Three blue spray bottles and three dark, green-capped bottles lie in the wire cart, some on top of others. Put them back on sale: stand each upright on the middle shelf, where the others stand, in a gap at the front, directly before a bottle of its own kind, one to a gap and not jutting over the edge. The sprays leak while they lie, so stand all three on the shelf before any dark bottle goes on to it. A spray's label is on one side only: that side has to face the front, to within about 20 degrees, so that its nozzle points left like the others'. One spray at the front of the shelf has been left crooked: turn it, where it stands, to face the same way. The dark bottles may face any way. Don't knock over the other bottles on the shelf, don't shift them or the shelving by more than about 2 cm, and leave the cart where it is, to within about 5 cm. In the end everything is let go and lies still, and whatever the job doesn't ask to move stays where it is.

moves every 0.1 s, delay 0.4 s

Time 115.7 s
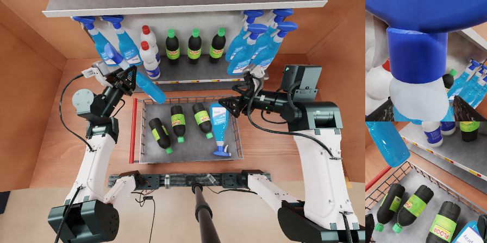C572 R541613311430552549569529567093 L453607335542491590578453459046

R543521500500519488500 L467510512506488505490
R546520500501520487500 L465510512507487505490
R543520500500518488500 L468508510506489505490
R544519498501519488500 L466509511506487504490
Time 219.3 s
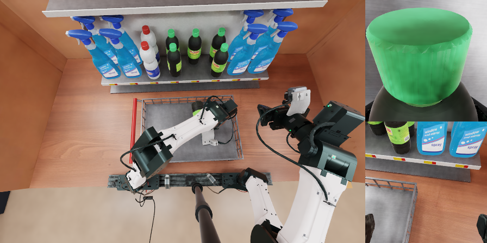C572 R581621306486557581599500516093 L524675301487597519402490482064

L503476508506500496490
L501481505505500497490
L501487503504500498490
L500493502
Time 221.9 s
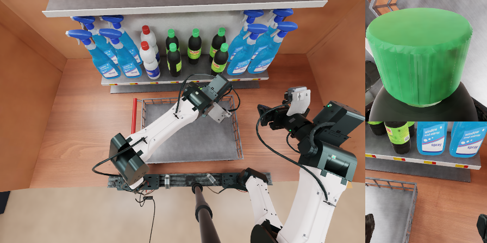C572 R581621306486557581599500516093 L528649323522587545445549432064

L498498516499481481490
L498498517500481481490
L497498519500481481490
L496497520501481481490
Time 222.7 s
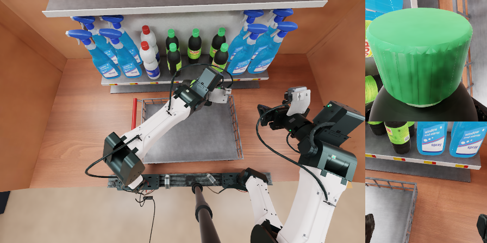C572 R581621306486557581599500516093 L528643338531571563503565424064

L495500522501482480490
L496502523501482480490
L496507522499483481490
L496512522499483481490
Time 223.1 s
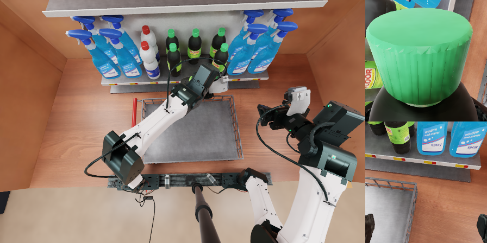C572 R581621306486557581599500516093 L526638345531562572532565431064

L497514524499483481490
L498518525499483481490
L498522525498483482490
L498521526499483481490
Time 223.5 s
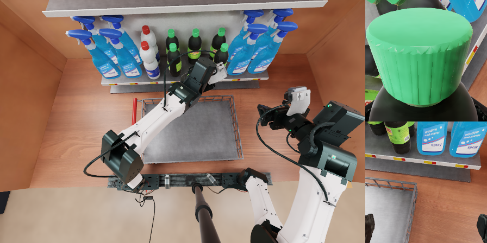C572 R581621306486557581599500516093 L524632352529551581559558443064

L498516526500483480490
L497511526501483479490
L497508526502483479490
L498505527504482478490
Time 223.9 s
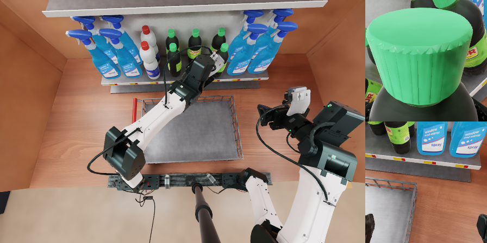C572 R581621306486557581599500516093 L522633358522545587578545457064

L497503528505482478490
L497506528505482478490
L495508529505482478490
L496511529504485482490
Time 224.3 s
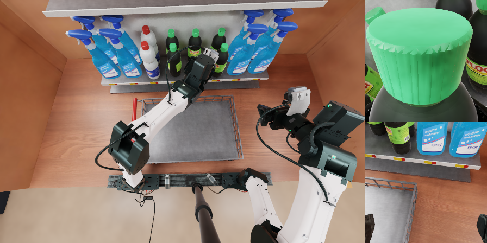C572 R581621306486557581599500516093 L520633364513539591592529475064

L498512526503489487490
L500512523503492490490
L502510520503495492490
L503509518503496494490
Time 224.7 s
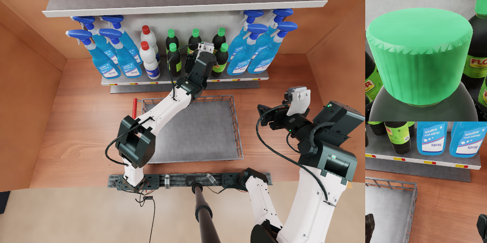C572 R581621306486557581599500516093 L518633371504533594599513491064

L504509516502497495490
L505512513502499496490
L505516510501500497490
L506519509
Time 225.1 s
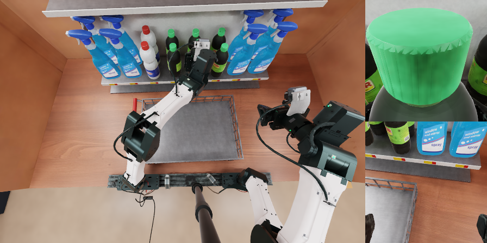C572 R581621306486557581599500516093 L516634376498531595600506501064

L506520508
L506520507
L506519507
L506519507
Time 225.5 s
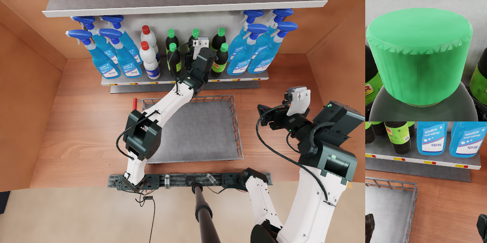C572 R581621306486557581599500516093 L516633377497529595600503502064

L505518505
L503512503
L502503501
L502497500
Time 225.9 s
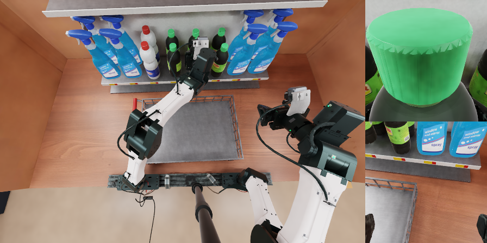C572 R581621306486557581599500516093 L516637378497530595600503503064

L502498499
L501498499
hold
hold
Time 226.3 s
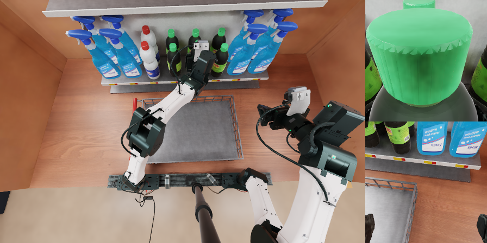C572 R581621306486557581599500516093 L517639379497530595600503502064

hold
hold
hold
hold
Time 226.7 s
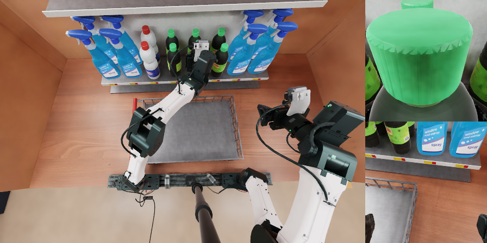C572 R581621306486557581599500516093 L517639379498530595600502501064

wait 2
L501502499499500499490
L501505500
L502507500498500498490
L501510500
L501513500
L501515500
L501515500
L500516500
L500516500
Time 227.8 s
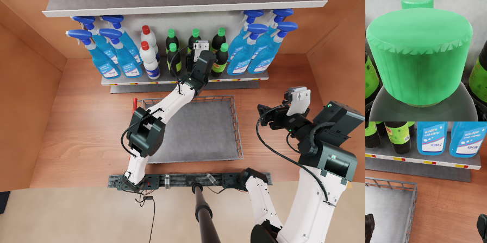C572 R581621306486557581599500516093 L517639379498531595600500502064

L501516500
L501515499
L501515500
L500514500
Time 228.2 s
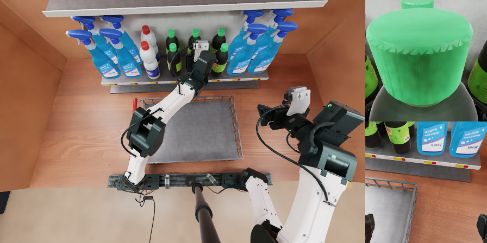C572 R581621306486557581599500516093 L517639379499530595600500502064

L500511500498500501523
L500509500498500501523
L501507500499500501519
L500510499497501502500
L500510499497500502500
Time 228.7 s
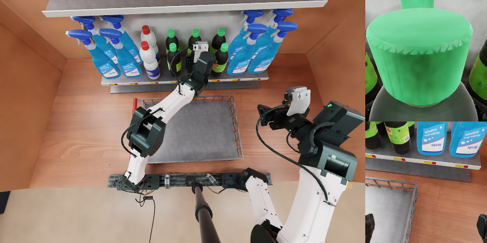C572 R581621306486557581599500516093 L517641378499531595600500502067

L500510499497500502500
L500509500
L500507500
L500506501
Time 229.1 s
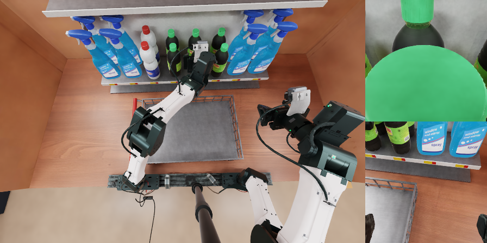C572 R581621306486557581599500516093 L518641379499530595600499502086

L500505501
L501505501
L501504501
L501503501
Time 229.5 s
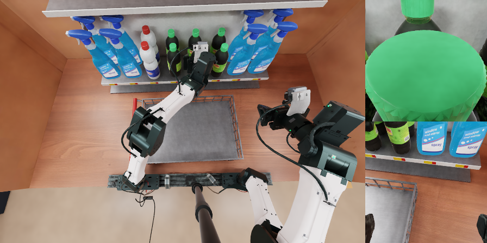C572 R581621306486557581599500516093 L517641378498531595600500502086

hold
hold
L500498500
L500497500
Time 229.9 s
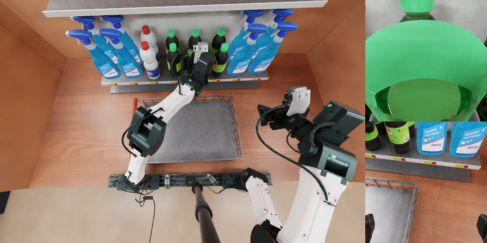C572 R581621306486557581599500516093 L517643378498532595600501502086

L500498500
L500498500
L500498500
L500498500
L500498500
L500498500
L500495497501502499506
L500492494501503499506
L501487486500507500500
L501482479500510500500
L501467469501514500500
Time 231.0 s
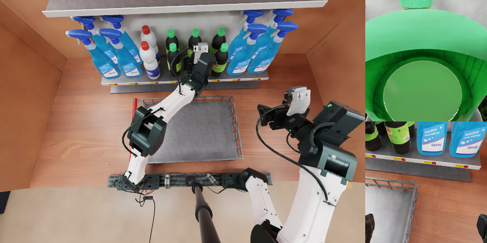C572 R581621306486557581599500516093 L518643378498532595600500501091

L502453463503516499500
L502457458503509499500
L502470458502502500500
L503488461500498501500
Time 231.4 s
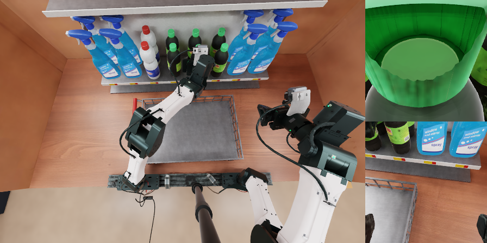C572 R581621306486557581599500516093 L518641373506535594600501494092

L502499465499496501500
L496501472499493501500
L492497476500493500500
L492493478501493500500
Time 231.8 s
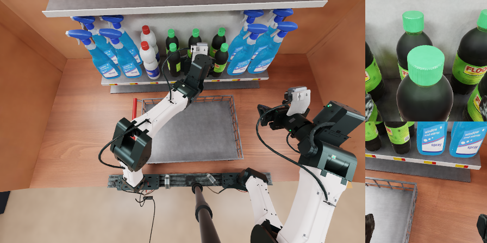C572 R581621306486557581599500516093 L519631364510531594599499489092

L492493480502494500500
L493494481502495500500
L494495481501495500500
L494494482501496499500
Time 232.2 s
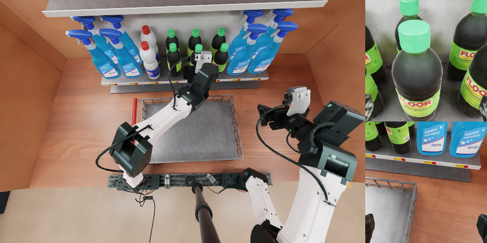C572 R581621306486557581599500516093 L519634358505533594600501495092

L494493482501496499500
L494493485501497499500
L494493488
L494494489
